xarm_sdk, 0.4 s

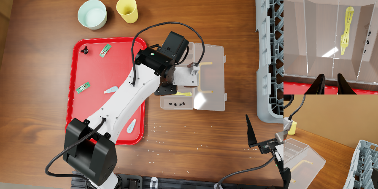R 237 -194 206, 94 34 -2, 34 -92 22, 94. L 341 71 99, 7 -4 -100, -99 -9 -7, 17. Camera 149 3 869, 19 19 -96, 5 -98 -18
right.set_servo_cartesian([236.6, -194.2, 205.8, 94.6, -77.4, 105.6])
right.set_gripper_position(850)
left.set_servo_cartesian([341.2, 70.8, 98.6, -175.9, -2.4, -85.3])
left.set_gripper_position(152)

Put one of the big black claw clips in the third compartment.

right.set_servo_cartesian([236.6, -194.2, 205.9, 94.5, -77.5, 105.6])
left.set_servo_cartesian([365.5, 129.9, 111.0, -174.8, -3.6, -77.4])
left.set_gripper_position(208)
